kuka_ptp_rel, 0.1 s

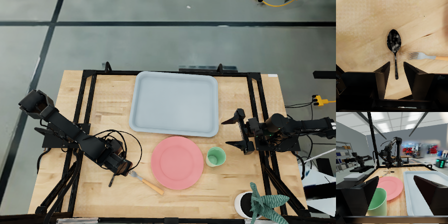R joints 6 0 1 -1 0 4, -25 -220 192, -10 99 -1, 99 10 -6, 80. L joints -32 82 47 -48 -1 -99, -135 254 55, -4 -9 -99, -42 -90 10, 30. Camera -305 26 1031, 40 -1 -91, 1 -100 1

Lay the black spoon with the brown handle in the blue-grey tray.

L: PTP_REL {A1 -0.01, A2 1.10, A3 0.63, A4 -0.66, A5 0.22, A6 -1.56}
L: GRIP(27.8)
